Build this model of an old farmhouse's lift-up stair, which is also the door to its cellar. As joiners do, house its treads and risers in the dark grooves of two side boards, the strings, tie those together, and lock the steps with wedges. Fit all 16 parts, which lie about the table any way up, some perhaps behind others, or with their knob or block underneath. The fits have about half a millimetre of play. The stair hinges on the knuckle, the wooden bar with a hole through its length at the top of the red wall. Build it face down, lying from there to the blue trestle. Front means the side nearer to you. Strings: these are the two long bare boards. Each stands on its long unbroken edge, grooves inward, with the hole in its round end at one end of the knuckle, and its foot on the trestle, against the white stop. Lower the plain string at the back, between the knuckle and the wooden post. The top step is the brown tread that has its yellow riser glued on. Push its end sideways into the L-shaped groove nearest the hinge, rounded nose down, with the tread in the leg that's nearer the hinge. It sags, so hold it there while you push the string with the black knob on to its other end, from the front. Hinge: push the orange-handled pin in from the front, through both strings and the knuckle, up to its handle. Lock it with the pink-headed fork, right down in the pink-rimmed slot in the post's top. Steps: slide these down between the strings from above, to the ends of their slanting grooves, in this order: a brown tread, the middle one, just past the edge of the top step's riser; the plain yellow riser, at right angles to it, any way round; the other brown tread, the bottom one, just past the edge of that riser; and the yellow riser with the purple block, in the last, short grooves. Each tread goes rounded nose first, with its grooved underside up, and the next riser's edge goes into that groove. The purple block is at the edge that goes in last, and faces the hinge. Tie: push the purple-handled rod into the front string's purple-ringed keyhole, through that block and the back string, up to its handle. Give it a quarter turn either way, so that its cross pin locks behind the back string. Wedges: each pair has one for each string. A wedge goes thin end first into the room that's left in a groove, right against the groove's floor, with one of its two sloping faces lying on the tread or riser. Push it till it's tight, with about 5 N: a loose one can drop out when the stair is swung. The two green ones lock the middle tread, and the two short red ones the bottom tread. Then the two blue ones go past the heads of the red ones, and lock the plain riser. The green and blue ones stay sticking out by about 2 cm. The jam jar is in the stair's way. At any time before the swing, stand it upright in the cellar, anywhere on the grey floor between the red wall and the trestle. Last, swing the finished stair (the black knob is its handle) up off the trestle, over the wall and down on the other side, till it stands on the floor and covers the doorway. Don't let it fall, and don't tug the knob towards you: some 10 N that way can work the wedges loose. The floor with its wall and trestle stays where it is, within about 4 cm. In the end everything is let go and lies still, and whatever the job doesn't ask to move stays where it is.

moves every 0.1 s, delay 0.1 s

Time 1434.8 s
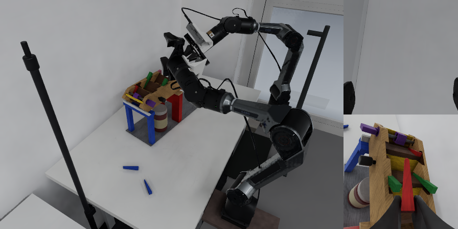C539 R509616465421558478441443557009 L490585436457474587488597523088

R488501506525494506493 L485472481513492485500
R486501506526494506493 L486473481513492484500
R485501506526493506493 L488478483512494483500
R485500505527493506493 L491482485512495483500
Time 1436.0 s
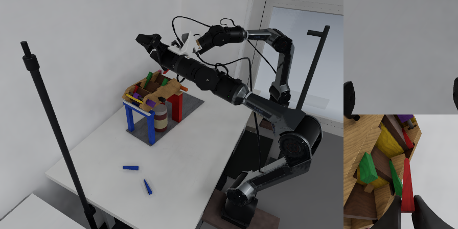C539 R495623468417556499444418490009 L478582419423490563537573557088

R493495498515495505493 L506492501503501498500
R494495497514495505493 L506491501503501499500
R494495497513495504493 L506490501503501499500
R494495497513495504493 L506490501503501499500
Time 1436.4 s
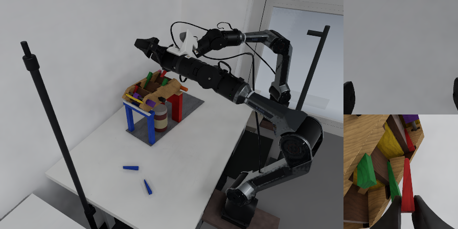C539 R493624467417555501446418482009 L478584418421495561542568560088

R495494498512496504493 L505489501502501500500
R497492499510497504493 L505488503501502503500
R499490500508498504493 L505487504500502506500
R500488501507498504493 L505486504499502508500
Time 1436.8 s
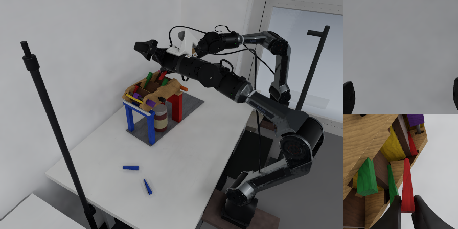C539 R491626466416555502446419475009 L479585417420499560547562563088

R501488501506498504493 L505486504498502508500
R501488501506498504493 L505486504498502508500
R501489501506498503493 L505486504498502509500
R501489501506499503493 L505485503499502509500
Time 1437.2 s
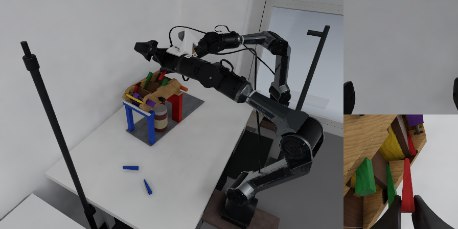C539 R491626466416554502447419474009 L479586417420500560548561563088

R501489501505499503493 L504485503499502509500
R502490501505499503493 L504485504499501509500
R502491501505499503493 L503485503498501509500
R502491501505499503493 L503485503499501509500
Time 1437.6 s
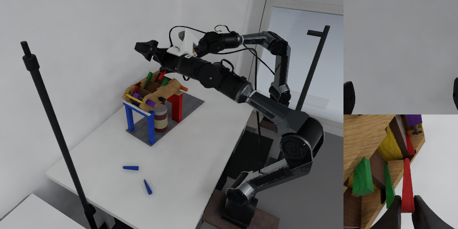C539 R491625466416554502447419473009 L479585417420500560547561563088

R502490501505499503493 L504485504498502509500
R502491501505499503493 L504485504499502509500
R502491501505499503493 L504485504498502509500
R502491502505499503493 L503485503499501509500
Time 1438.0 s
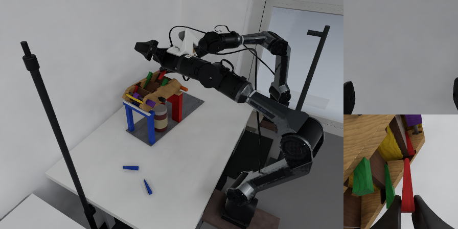C539 R491625466416554502448419473009 L479586417420500561548562563088

R502491502505499503493 L503485503499501509500
R502491501505499503493 L503485503499501509500
R502491501505499503493 L503485503499501509500
R502491501505499503493 L504485504498501509500
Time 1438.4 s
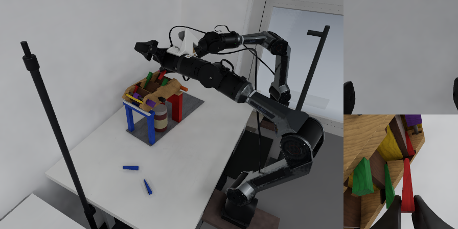C539 R491625466416554502448419473009 L479585417420500560548561563088

R502491501505499503493 L504485504498502509500
R502491502505499503493 L504485504499502509500
R502492501504499502493 L504485504499502509500
R503493501503499501493 L504485504499501509500
